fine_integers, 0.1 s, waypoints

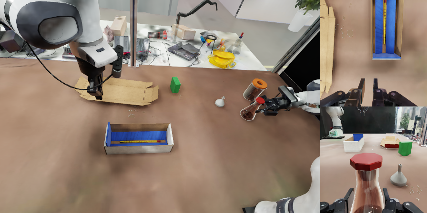R 524 -692 82, -1 96 -27, 100 1 0, 52. L 418 129 279, 0 0 -100, -100 1 0, 18. Camera 3 2 717, 63 -16 -76, -9 -99 13
52391,-69164,8223,-14003,-14078,-10606,5203,41839,12915,27904,22071,-22283,-20,1755

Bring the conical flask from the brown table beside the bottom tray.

52492,-69136,8077,-14065,-14042,-10594,1226,41805,12969,27912,22163,-22277,73,1789
